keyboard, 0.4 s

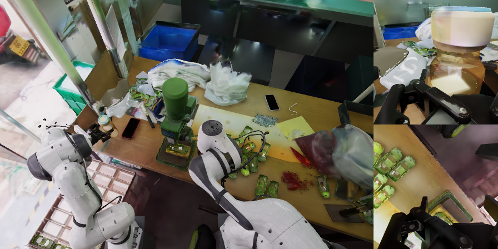R 77 912 334, 0 100 0, -85 0 -53, 88. L -520 1151 692, 62 11 78, 79 0 -62, 88. Camera 1263, -1 86 52, 100 1 0

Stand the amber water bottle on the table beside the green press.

L> d3 f1 w3 x40
